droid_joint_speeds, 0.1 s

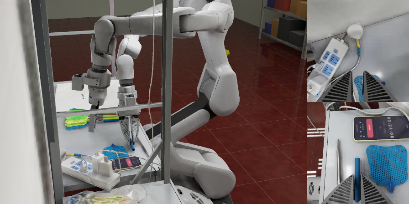R joints 8 16 -96 -56 56 -59 27, 284 279 22, 1 33 -94, 100 -4 -1, 12. L joints -31 51 104 -71 -101 77 2, 449 333 143, 16 -6 -98, -32 -95 0, 24. Base. Camera 584 1669 822, -25 -88 -40, -96 27 0

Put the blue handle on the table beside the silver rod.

[0.00, 0.08, -0.04, 0.13, -0.03, 0.00, 0.05, 0.79, 0.00, 0.00, 0.00, 0.00, 0.00, 0.00, 0.00, 0.79, 0.000, 0.000, 0.00]
